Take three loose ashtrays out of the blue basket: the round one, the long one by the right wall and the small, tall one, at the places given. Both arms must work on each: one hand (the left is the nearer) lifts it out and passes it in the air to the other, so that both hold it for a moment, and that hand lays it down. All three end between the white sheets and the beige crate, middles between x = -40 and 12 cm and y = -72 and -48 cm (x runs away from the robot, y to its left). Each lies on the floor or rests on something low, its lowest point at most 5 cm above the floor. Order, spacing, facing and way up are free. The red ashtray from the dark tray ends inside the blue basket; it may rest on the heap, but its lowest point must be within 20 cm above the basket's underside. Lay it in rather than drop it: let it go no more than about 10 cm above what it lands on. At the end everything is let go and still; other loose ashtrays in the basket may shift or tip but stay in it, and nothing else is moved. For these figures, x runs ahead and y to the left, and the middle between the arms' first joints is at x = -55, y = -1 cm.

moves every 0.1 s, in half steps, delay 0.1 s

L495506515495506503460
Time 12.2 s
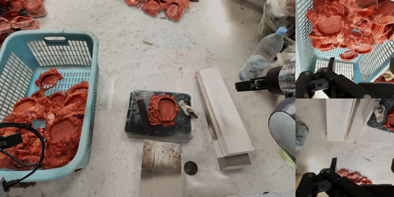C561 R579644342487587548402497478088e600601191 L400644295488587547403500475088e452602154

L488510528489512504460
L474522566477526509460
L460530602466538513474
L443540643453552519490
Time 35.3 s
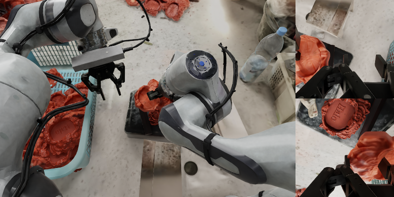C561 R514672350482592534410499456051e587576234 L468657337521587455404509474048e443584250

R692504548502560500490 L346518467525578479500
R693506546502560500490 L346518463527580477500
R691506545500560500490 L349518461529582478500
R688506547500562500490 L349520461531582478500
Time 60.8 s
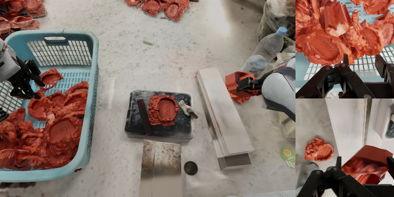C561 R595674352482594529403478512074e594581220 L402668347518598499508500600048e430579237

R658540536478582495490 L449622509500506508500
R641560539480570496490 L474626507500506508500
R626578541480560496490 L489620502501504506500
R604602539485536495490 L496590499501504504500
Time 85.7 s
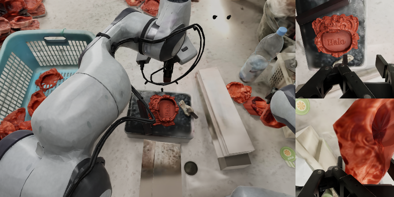C561 R625685341510597521412498548071e583580223 L520676368502600499515501599050e460597264

R541646501497504495490 L510630510
R529656498 L503622505
R519660496 L500592500
R514662493 L498566500
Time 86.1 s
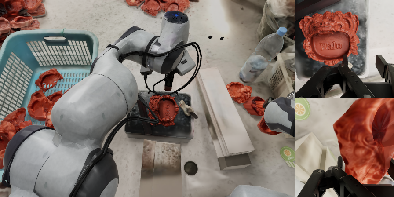C561 R630704341511597521414499550071e588576239 L522694370502600499515501599050e461602269

R511640494 L496538499
R511618496 L496520499
R508594500 L496510499
R508576502 L496510501
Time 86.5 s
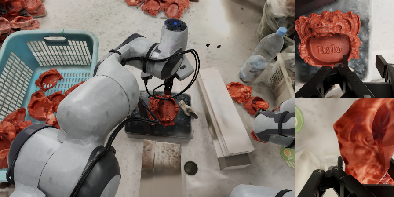C561 R631724339511597519413500550071e594576260 L522699370502600498515501599050e462603270

R509562506 L496510499
R509556508 L496510499
R507550508 L496510499
R502546509 L496510499
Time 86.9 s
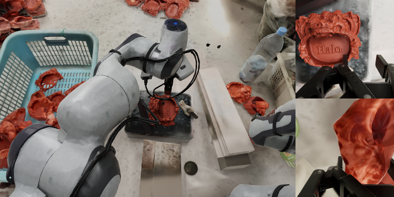C561 R632732339512597519413501550071e597578271 L522699370502600498515501599050e462603270

R500534508 L496510499
R498524508 L498508500
R498516510 L498506498
R496510509 L500504500
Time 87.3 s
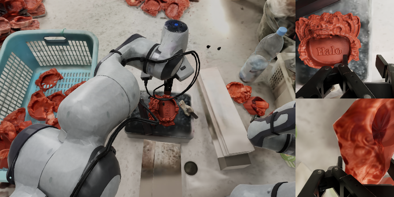C561 R632736339512597518413502550071e599580277 L521700370500600499514501599050e462603270

R496508507
R494508507
R495508505
R495508505
R495508505
R495508505
R495508505
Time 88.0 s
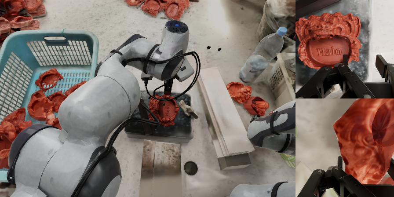C561 R632736339513597519413502550071e599580277 L521700370500600499514501599050e462603270

R495508505
R495508503
R498506502
hold
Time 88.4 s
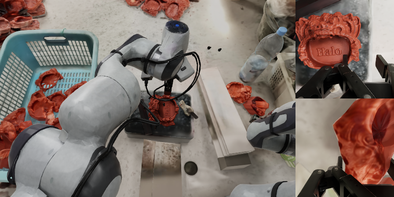C561 R632737339512597519414501550071e599581278 L521700370500600499514501599050e462603270

hold
hold
hold
hold
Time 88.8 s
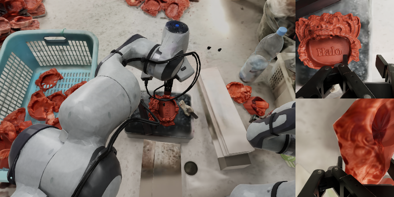C561 R632737340512597520414501550071e599581279 L521700370500600499514501599050e462603270

hold
hold
R500500500500500500517 L501514496
R500500500500500500517 L502528492
